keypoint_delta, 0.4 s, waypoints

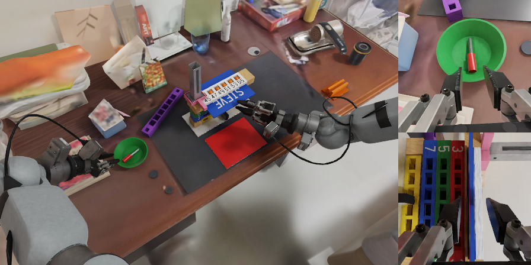R 127 685 521, -91 -1 42, 1 -100 0, 32. L -275 736 351, 37 78 51, 74 8 -66, 24. Camera 814, -1 86 52, 100 1 0

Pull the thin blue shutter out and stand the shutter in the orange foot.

R485501508500504500500495501 L500500500503500497496500503
